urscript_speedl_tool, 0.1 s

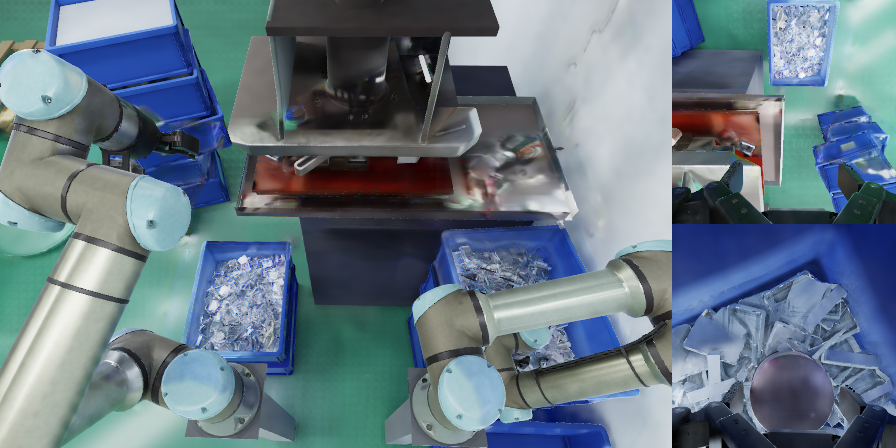R 479 1250 273, 0 100 0, -93 0 37, 88. L -325 528 495, 0 87 49, -100 -1 2, 88. Camera 837, -1 85 53, 100 2 0

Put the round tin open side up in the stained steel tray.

speedl(in_tool([-0.002, -0.003, 0.001, 0.00, 0.00, 0.00]), a=5) # right
rq_move(12) # right
speedl(in_tool([0.000, 0.000, 0.000, 0.00, 0.00, 0.00]), a=5) # left
rq_move(0) # left
